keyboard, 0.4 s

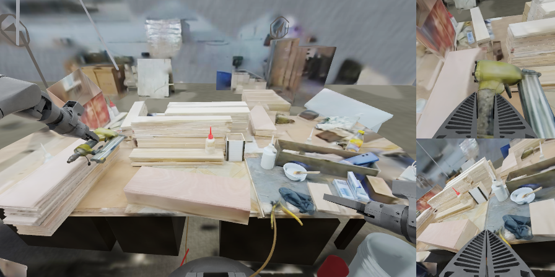R 397 455 380, -41 47 78, 85 51 13, 0. L -558 412 694, -10 76 64, 99 14 -1, 35. Base. Camera 659, 0 51 86, 100 0 0

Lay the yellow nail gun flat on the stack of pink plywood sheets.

L> x35 B 2 20 0.1
